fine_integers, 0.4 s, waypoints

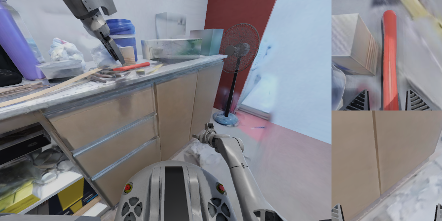R 500 -225 393, 77 1 -64, 0 -100 -1, 119. L 451 256 950, 46 -18 -87, -65 -73 -20, 49. Base. Camera -123 26 1034, 84 2 -55, 1 -100 -2
50024,-22525,39329,-28374,72,-13204,11855,45143,25565,94965,-27994,11506,-7939,4907,0,0,0

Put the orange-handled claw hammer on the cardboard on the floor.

50019,-22528,39327,-28375,72,-13203,11854,45345,25367,94165,-28063,11422,-7821,4997,-22,5,2
